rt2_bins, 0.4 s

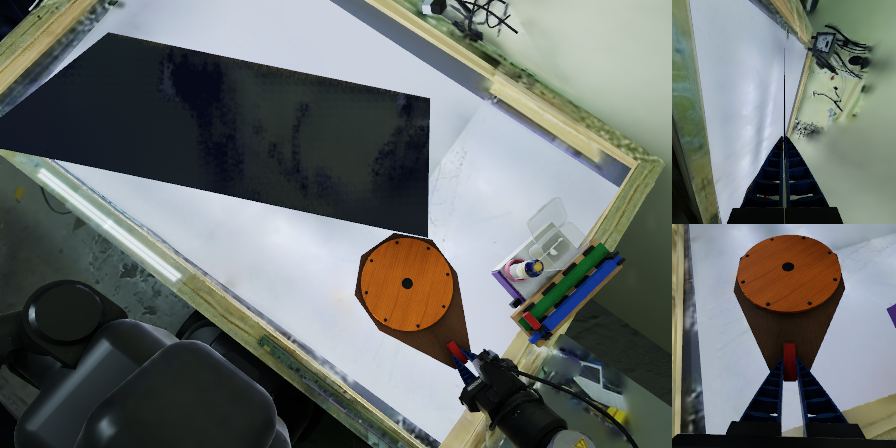R 350 -352 20, 20 60 -78, 95 -32 0, 16. L 141 555 227, 87 0 -49, 48 23 85, 2. Camera 249 -66 927, 18 9 -98, 60 -80 4

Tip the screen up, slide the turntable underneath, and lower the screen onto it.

0 132 147 128 129 129 133 255 136 132 141 126 136 127 255
